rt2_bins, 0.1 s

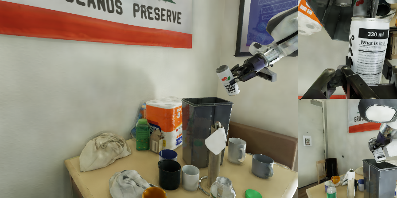R 660 -227 461, 54 60 -59, -82 55 -19, 52. Camera 260 569 538, 77 -60 -20, -61 -79 0

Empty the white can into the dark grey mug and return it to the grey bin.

0 138 134 126 124 129 129 102
